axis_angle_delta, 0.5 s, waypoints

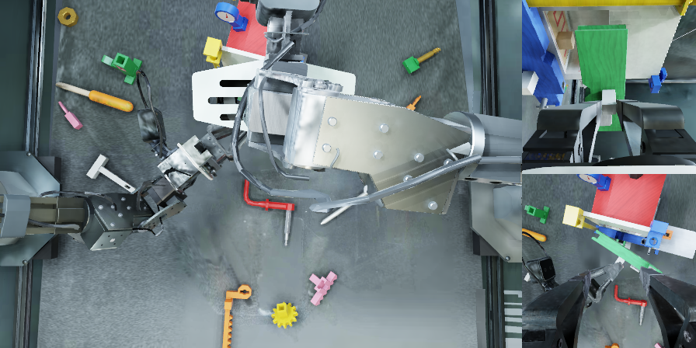R 138 3 282, 41 16 -90, 3 -99 -17, 49. L 128 15 154, 66 -75 0, -1 -1 100, 13. Camera 2 -2 719, 8 1 -100, -1 -100 -1

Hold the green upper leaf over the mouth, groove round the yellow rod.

right rotation: -0.90 0.39 0.19 0.1; gripper: 5.0
left position: 1.0 0.3 0.1; rotation: -0.40 -0.08 0.91 1.1; gripper: 0.0
